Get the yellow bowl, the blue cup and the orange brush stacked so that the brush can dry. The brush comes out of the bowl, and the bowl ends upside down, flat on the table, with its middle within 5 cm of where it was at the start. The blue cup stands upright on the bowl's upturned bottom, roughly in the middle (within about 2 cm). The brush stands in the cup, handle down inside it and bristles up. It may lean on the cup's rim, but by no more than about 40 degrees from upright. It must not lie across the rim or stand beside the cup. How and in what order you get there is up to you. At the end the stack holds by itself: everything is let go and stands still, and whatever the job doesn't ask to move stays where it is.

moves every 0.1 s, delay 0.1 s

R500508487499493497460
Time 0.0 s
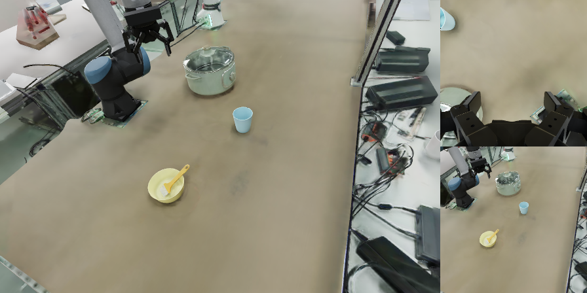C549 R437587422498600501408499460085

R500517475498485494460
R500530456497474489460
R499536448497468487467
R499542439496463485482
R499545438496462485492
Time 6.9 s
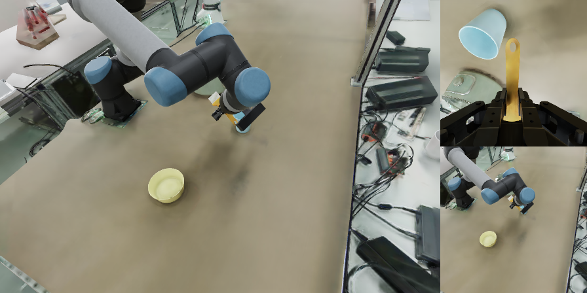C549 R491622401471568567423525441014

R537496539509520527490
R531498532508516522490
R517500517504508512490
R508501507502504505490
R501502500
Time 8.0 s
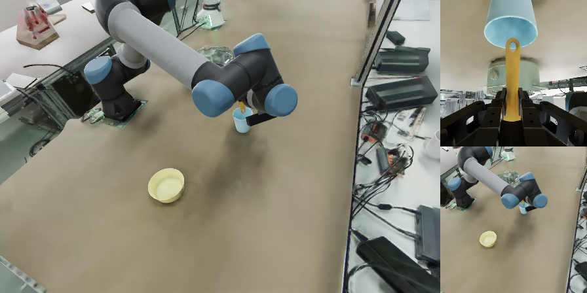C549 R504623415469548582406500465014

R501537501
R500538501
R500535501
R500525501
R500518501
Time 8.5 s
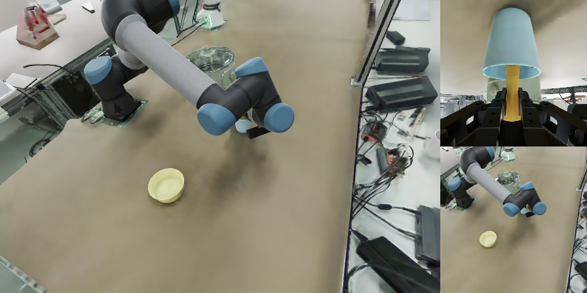C549 R505636415470549582406500465014

R500509501500500501521
R500506501500500501521
R500503501500500501521
R500503501500500500511
R500503501
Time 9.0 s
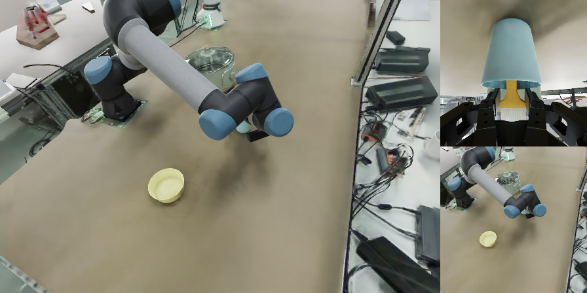C549 R505639415469549582406500465034

R500502501
hold
hold
hold
R502495494
R504489488
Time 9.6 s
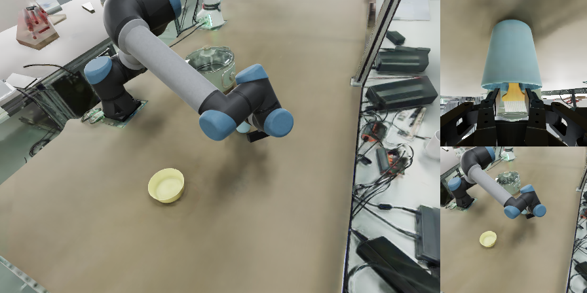C549 R505639415469549582406500465034

R500485477499504500500
R495484470498508499500
R476490463496518498500
R462492460494525497500
R445498458493533496500
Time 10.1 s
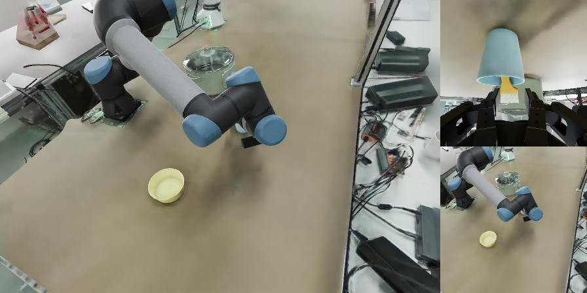C549 R501636404481551584402500478034

R441499456492536495500
R436500455491538495500
R436500455491538495500
R435501454491538495500
R435501455491538495500
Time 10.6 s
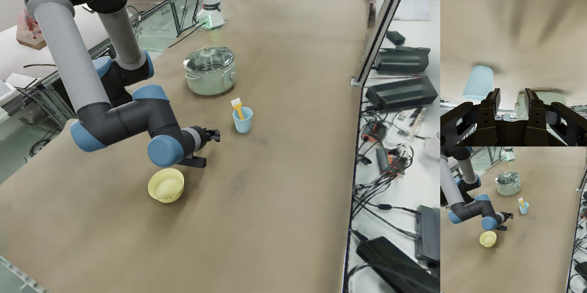C549 R473639385531559574406506534034

R436500453491538496500
R435501454491538496500
R436501454491537496500
R436501455491537496500
R447500462492530497500
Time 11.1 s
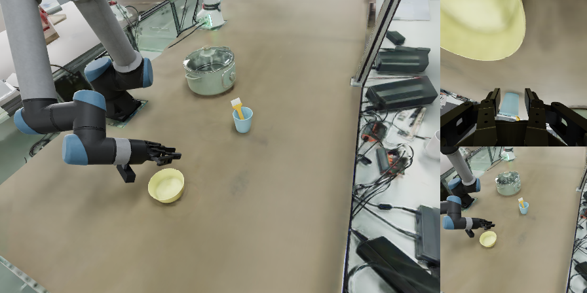C549 R444642365569563536442518580034

R456499470493525498500
R477497483496513499500
R489496492498506499500
R499495497
R499496498
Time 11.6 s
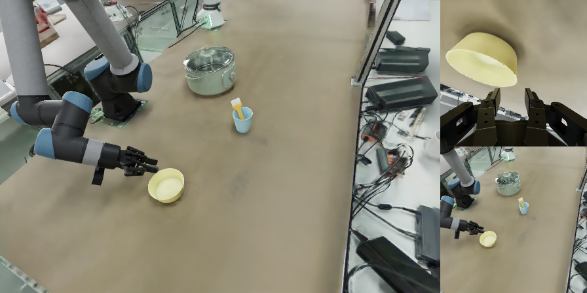C549 R431643356577562513466524591034

R499496498
R499496498
R499497499
R499498499
R499498499
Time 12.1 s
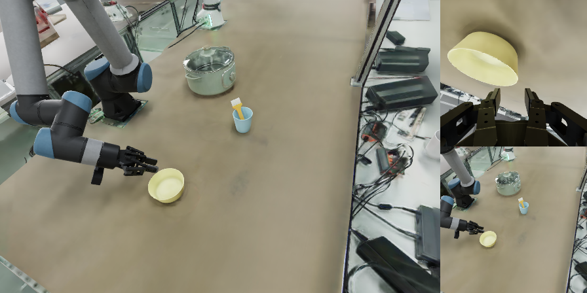C549 R431643356577562512466524591034

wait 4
R504506501
R508512503
R512519505
R514523507
R512524506
R510523504
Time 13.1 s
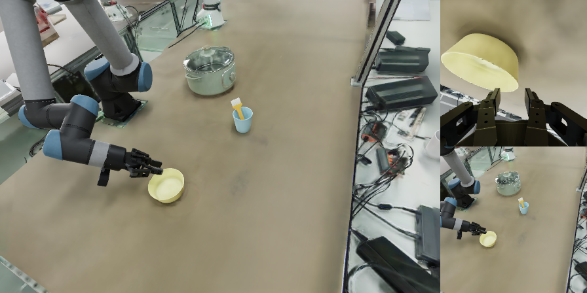C549 R434648356577562511466526590034

R506519502
R505516503
R503509504501500500466
R503505504501500500466
R502503504502500500467
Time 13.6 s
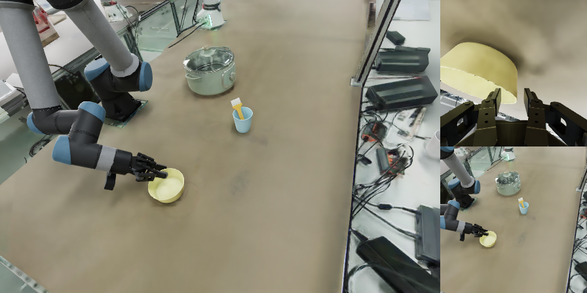C549 R436653356577562511466526590025

R502503503502499500483
R502503503501499500495
R502503502501499500495
R501503503501500500495
R501503502
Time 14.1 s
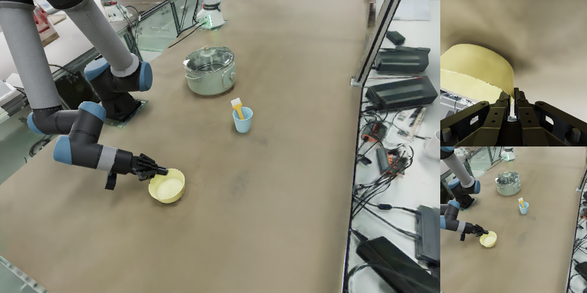C549 R436653357577562511466525591005

R501503502
R500502501
R500502501
R500502501
R500502501
R500502501
hold
R500502501
R500502501
R500502501
R500502501
R500496501500500503495
R499490501500500505495
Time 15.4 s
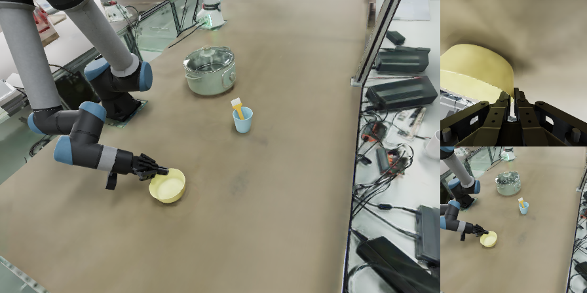C549 R437653357577562512466525591005

R499483500499499515495
R499479499497498523495
R499478499495497534495
R498478500495496538495
R499480500495496542495
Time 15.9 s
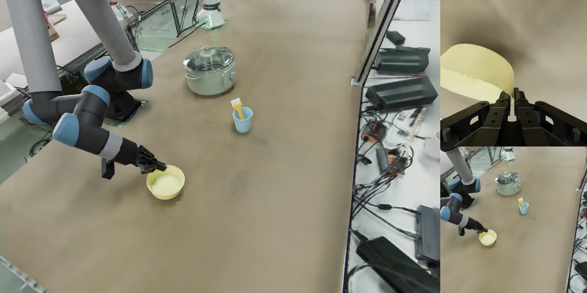C549 R436646358546588511456512589005

R500480500495496542495
R501483500494496542495
R500485500495496541495
R500491501495496541495
R500494501496496542495
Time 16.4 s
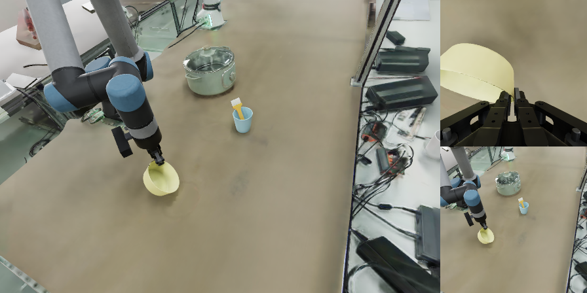C549 R435641358487599506450488586005

R500497502496496542495
R500497501496496542495
R500499502496496542495
R500501501496495542495
R499506501496496542495
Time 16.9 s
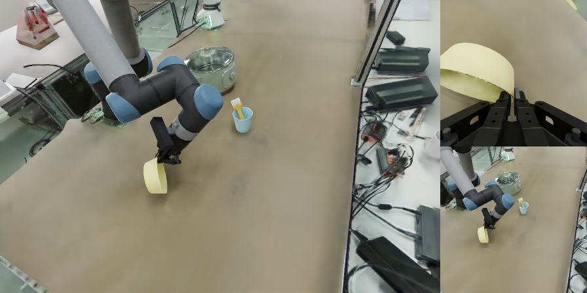C549 R435639359428569498462463585005

R499509501496496542495
R499514502496496538495
R500515502497496533495
R499514501498498521495
R500511500498499513495
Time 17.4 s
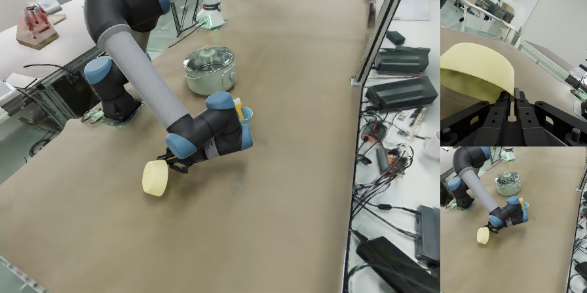C549 R434644360402517490483451585005

R500507500499499505495
R501504500
hold
hold
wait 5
R500500500500501500517
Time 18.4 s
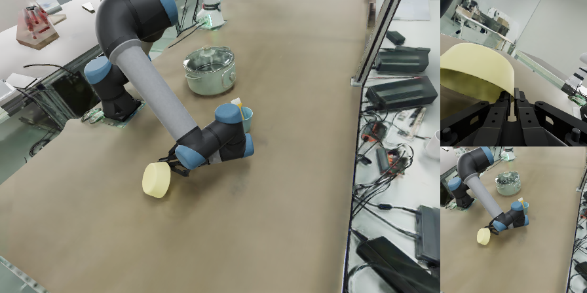C549 R434646360401509489486451586005

R500500500500500500517
R501504500501500496517
R503508500501500491505
R506511500501500485500
R508511500500500481500
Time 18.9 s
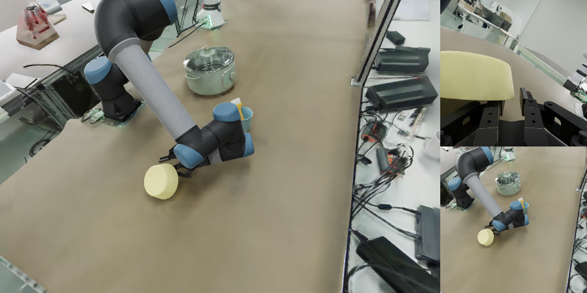C549 R435650360402518489482451585022

R511510501501500479500
R514508501501500478500
R517505501501500479500
R519502501501500479500
R523498501501500480500
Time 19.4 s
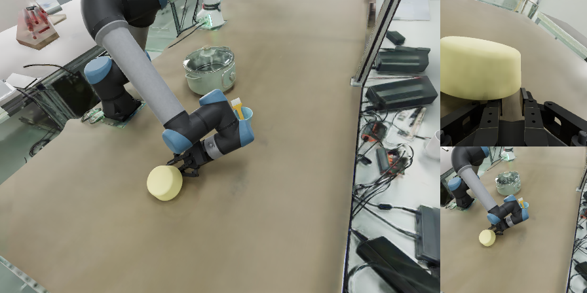C549 R440656361411545490468456584022

R525496501501500481500
R528489501501501481500
R529483502501501480500
R527477502501500482500
R524477502500500484500
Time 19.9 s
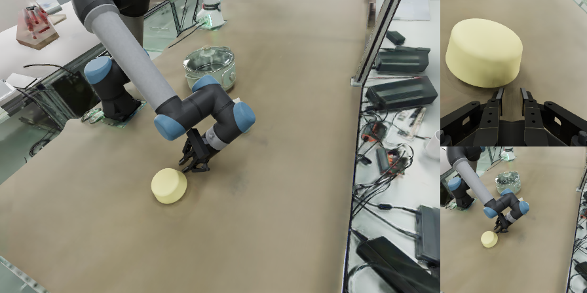C549 R453654362430571492455465582022

R514482500500500491500
R506488499499500495500
R500492499
R500493499
R501493499
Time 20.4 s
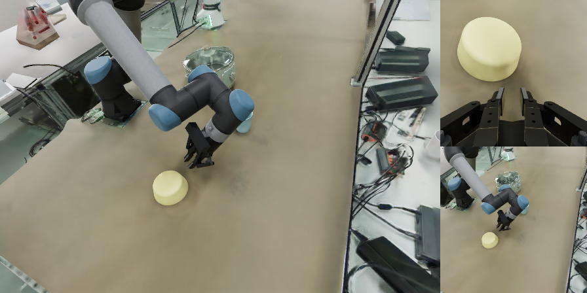C549 R457652363435576493453468582022

R501493498
R501495499
R500496499
R500498499
hold
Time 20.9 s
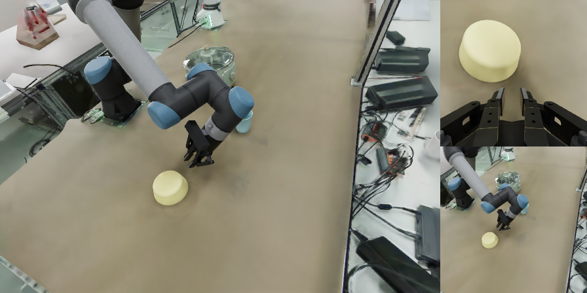C549 R457650363436577492452469582022

hold
hold
R502491502505498495540
R505481504510496490540
R516475512517492483540
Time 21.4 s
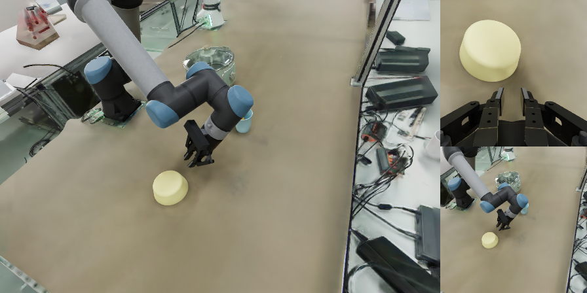C549 R457648363439579494450468581030

R525477518521490478540
R538485528526487474536
R545491532528487472524
R550495536529487471511
R550495536529487471500
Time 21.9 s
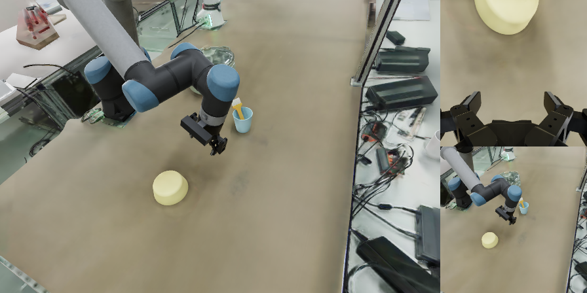C549 R472641374471594519425465557085

R550495536528487471500
R550497536528486472500
R547499535528487473500
R546501534528487474500
R537502528523490479500
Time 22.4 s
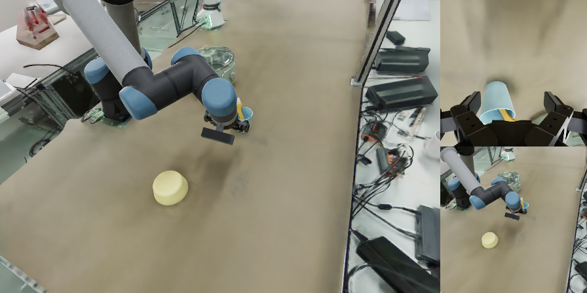C549 R496637393506579560404489524085

R530504523519492484500
R515505513510496492500
R507506506505498497500
R500507501
R500505501
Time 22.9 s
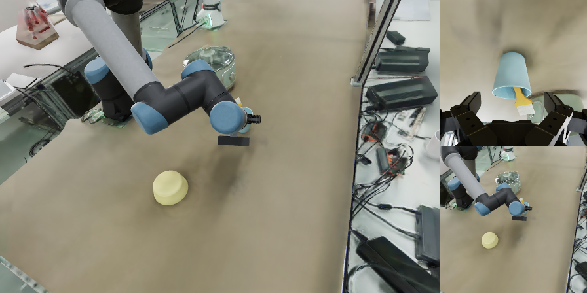C549 R504636398513568572401501517085

R500506501
R500506501
R500505501
R500503501
R500502501
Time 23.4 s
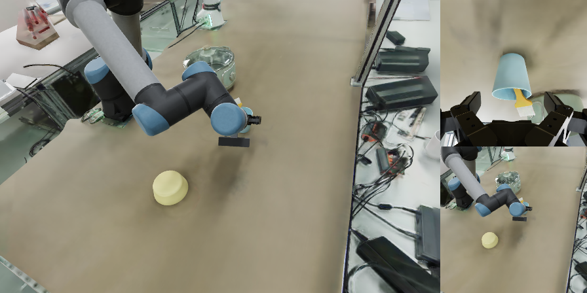C549 R504637398512567573401500517085

hold
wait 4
R502506506
R503512513
R504520522
R504524526
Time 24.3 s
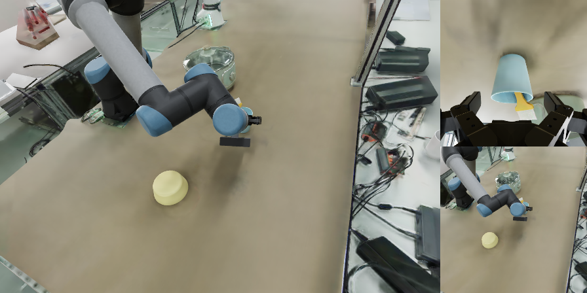C549 R505640401512567573401500516085

R504524526
R504522523
R503515516
R502511512
R500504506
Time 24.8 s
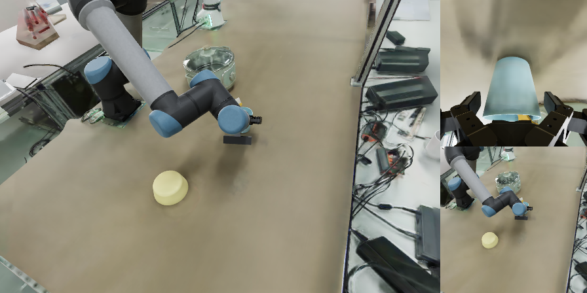C549 R506649411512568573401500516085

R500502503
R499500500501500500460
R500499500500500500460
R500499500500500500460
R500499500500501500460
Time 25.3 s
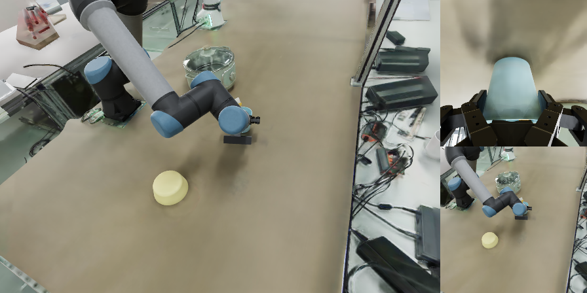C549 R506650412512567573401500516068

R500498500500500500460
R500498500500500500460
R500498499
hold
hold
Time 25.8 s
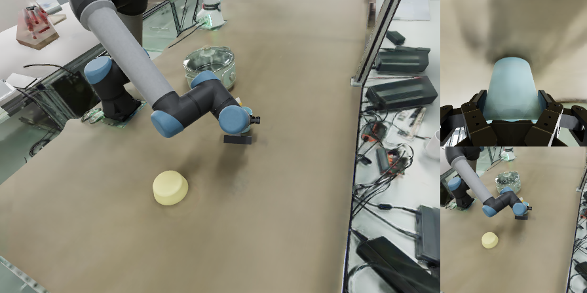C549 R506650412512567573401499516068

R496492496
R493485494
R481475481
R472470470
R459467455
R453468449
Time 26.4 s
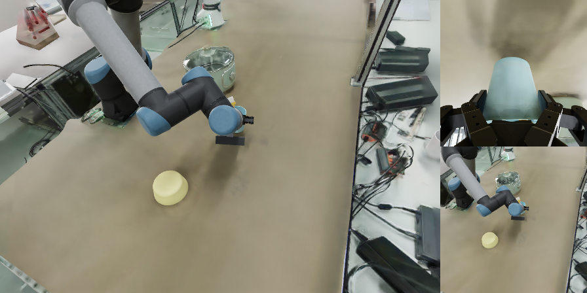C549 R498643405511566574401499516068

R448471445
R448473444
R447480443
R446485443
R445491442
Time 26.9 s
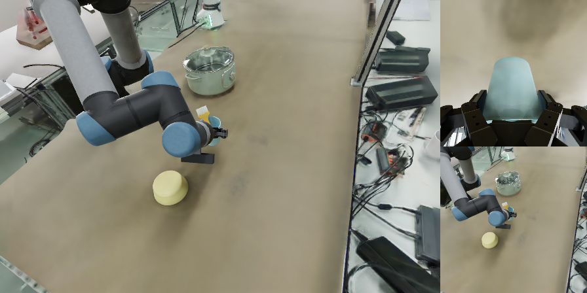C549 R472633378511567574401499516068

R445494443
R444498442
R445500444
R452505451
R459508458
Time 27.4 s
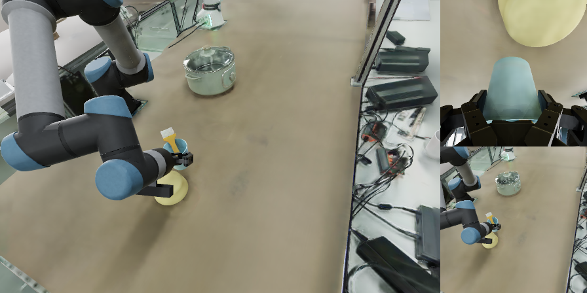C549 R450632356512567573401500516068

R472512472
R481512481
R492509492
R497504496
R500501498
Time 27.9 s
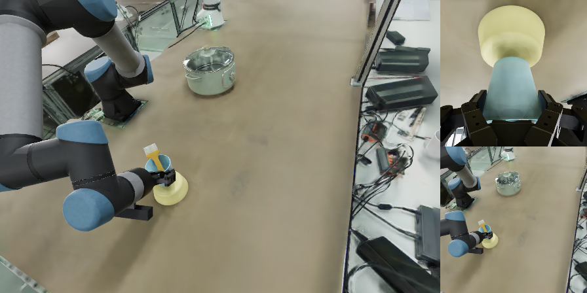C549 R440635346512567573401500516068

R499501499
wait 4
R500502500
R500504500
R500505500
R500506500
R500505501
R500505501
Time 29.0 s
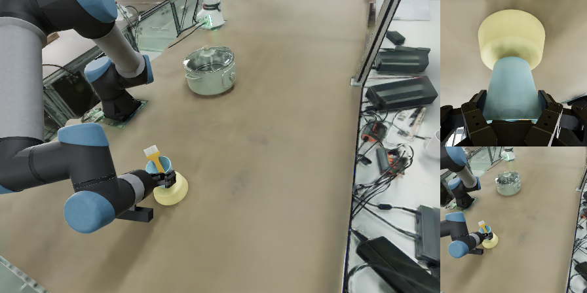C549 R440637345512567573401500516068

R500503501500500500517
R500502501500500500517
R500501501500500500517
R500501501500500500512
hold
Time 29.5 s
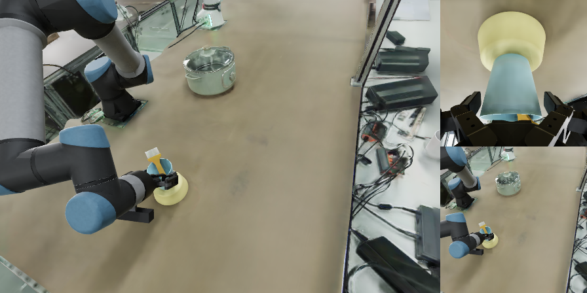C549 R440638345512567573401500516085

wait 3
R499496496
R499492492
R497484483
R496479478
R495474472
R495472471
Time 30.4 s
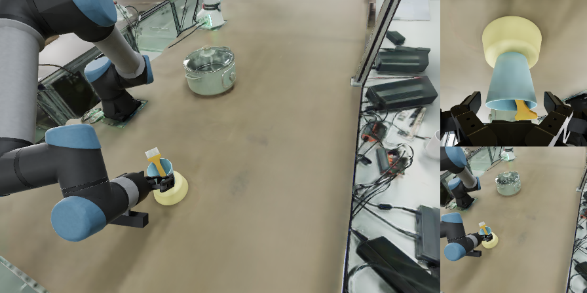C549 R439631338512567573401500516085

R495474473
R495477477
R497488487
R499495494
hold
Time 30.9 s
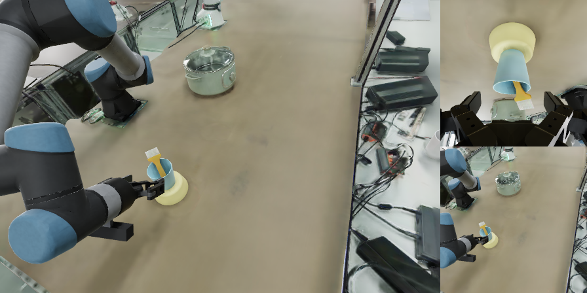C549 R438622330512568573401500516085

hold
hold
hold
hold
hold
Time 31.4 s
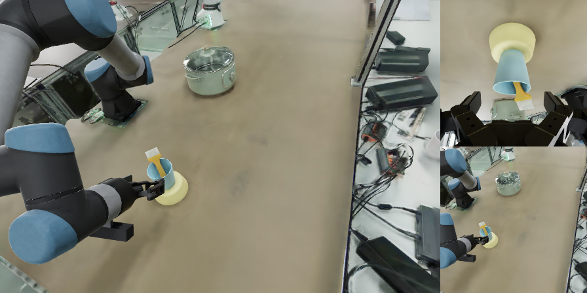C549 R438622330512567573401500516085

hold
hold
hold
hold
hold
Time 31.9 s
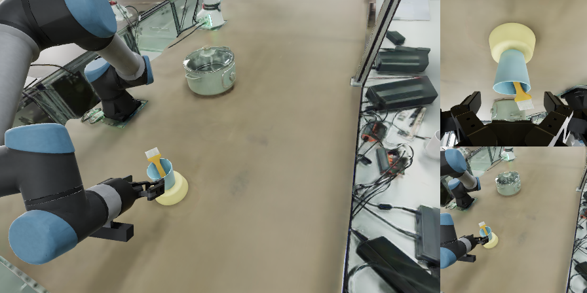C549 R438622330512567573401500516085

hold
hold
hold
hold
hold
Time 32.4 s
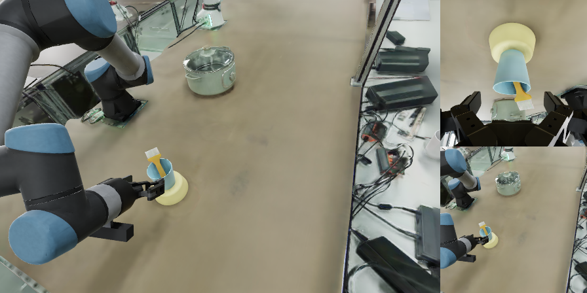C549 R438622330512567573401500516085

done
